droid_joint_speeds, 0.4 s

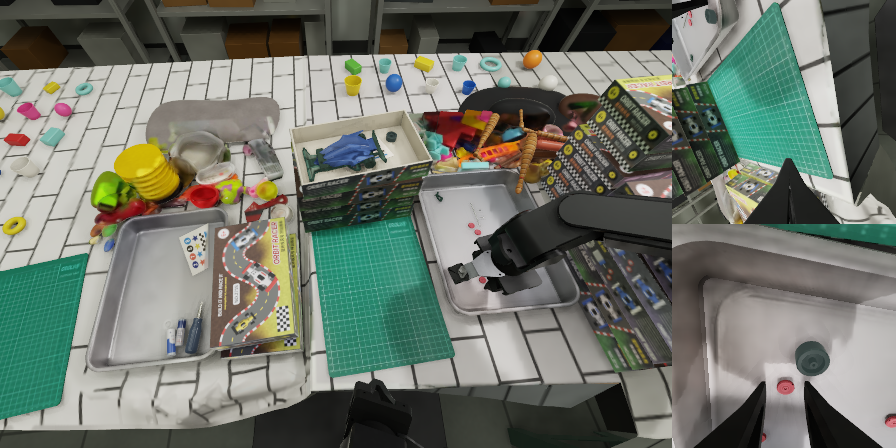R joints -51 51 93 -96 -28 43 48, 416 -255 15, 1 0 -100, 97 26 1, 29. L joints -19 -12 -63 125 -56 -45 -68, 233 -27 84, 64 -18 -74, -71 21 -67, 0. Torso joints 11. Base. Camera 218 24 567, 50 1 -86, 0 -100 -1

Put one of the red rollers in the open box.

[0.00, 0.00, 0.00, 0.00, 0.00, 0.00, 0.00, 0.98, 0.00, 0.00, 0.00, 0.00, 0.00, 0.00, 0.00, 1.00, 0.000, 0.000, 0.000, 0.000]
